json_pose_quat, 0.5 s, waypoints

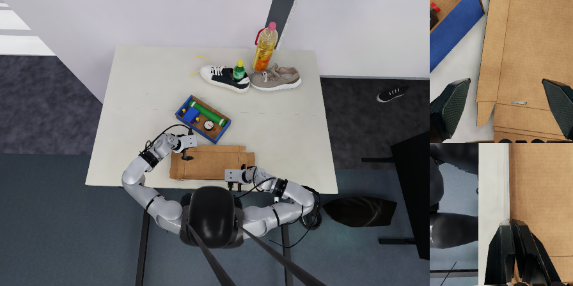R 175 -79 38, -1 50 -87, 100 5 2, 2. L 297 110 66, 10 -52 -85, -99 -17 -1, 78. Camera 14 4 1000, 33 0 -95, 6 -100 2
{"right": {"position": [0.175, -0.079, 0.038], "rotation": [0.180, -0.666, -0.700, -0.184], "gripper": 0.002}, "left": {"position": [0.297, 0.110, 0.066], "rotation": [0.172, 0.733, -0.622, 0.214], "gripper": 0.078}}

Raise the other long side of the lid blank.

{"right": {"position": [0.173, -0.079, 0.037], "rotation": [0.187, -0.666, -0.700, -0.177], "gripper": 0.000}, "left": {"position": [0.301, 0.096, 0.060], "rotation": [0.171, 0.701, -0.669, 0.181]}}
